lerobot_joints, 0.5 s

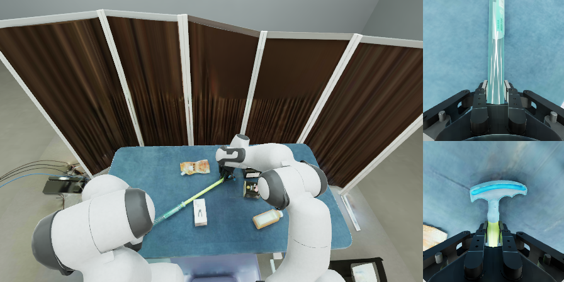R joints 8 38 10 -105 15 133 12, 572 -28 28, -20 25 -95, -80 -60 1, 16. L joints 7 -2 16 -169 -66 160 94, 273 361 32, 18 -26 -95, -79 -62 1, 26. Camera -74 60 1081, 67 -1 -74, 3 -100 3
{"right_j1.pos": 7.5, "right_j2.pos": 37.6, "right_j3.pos": 9.7, "right_j4.pos": -104.8, "right_j5.pos": 15.0, "right_j6.pos": 133.4, "right_j7.pos": 12.3, "right_grip.pos": 19, "left_j1.pos": 7.2, "left_j2.pos": -1.5, "left_j3.pos": 15.7, "left_j4.pos": -169.0, "left_j5.pos": -66.2, "left_j6.pos": 160.4, "left_j7.pos": 94.0, "left_grip.pos": 31}

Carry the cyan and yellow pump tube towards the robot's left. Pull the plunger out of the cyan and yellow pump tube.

{"right_j1.pos": 8.3, "right_j2.pos": 38.7, "right_j3.pos": 9.2, "right_j4.pos": -103.4, "right_j5.pos": 14.0, "right_j6.pos": 134.3, "right_j7.pos": 12.7, "right_grip.pos": 0, "left_j1.pos": 6.1, "left_j2.pos": 1.4, "left_j3.pos": 15.3, "left_j4.pos": -167.4, "left_j5.pos": -70.4, "left_j6.pos": 162.2, "left_j7.pos": 97.3, "left_grip.pos": 0}
